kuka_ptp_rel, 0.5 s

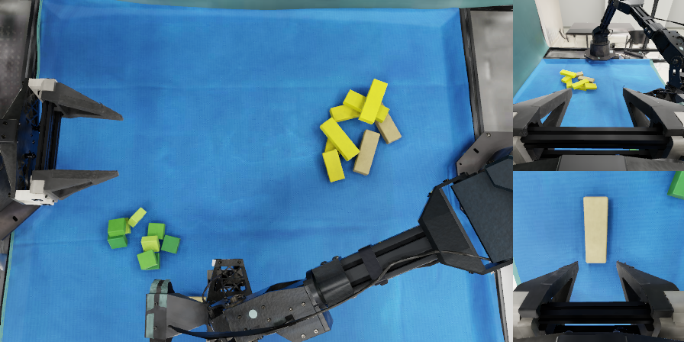R joints 24 42 -21 -6 60 25, -207 48 34, 1 18 -98, 100 2 2, 49. L joints 0 -54 70 -1 -11 0, 0 181 278, 0 -99 -10, -100 -1 1, 68. Camera -158 8 801, 23 -2 -97, 0 -100 2

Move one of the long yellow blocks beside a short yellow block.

R: PTP_REL {A1 -4.73, A2 -11.62, A3 16.55, A4 2.87, A5 -3.99, A6 -16.74}
R: GRIP(40.9)
